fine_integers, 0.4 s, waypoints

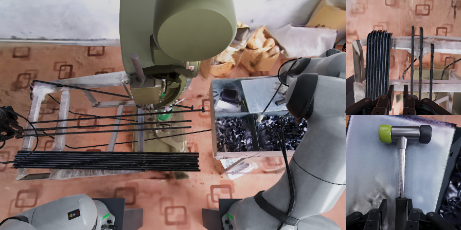R 574 -651 147, 7 -15 -99, -93 -36 -1, 37. L 313 570 344, 0 -1 -100, 100 6 0, 19. Camera 55 -19 1130, 38 0 -92, 0 -100 0
57384,-65061,14679,25126,-17342,2150,3688,31264,57036,34399,21514,22875,-101,1878

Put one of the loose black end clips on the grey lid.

56371,-64319,17330,25200,-17068,1927,3546,31261,57031,34398,21527,22881,-110,1869
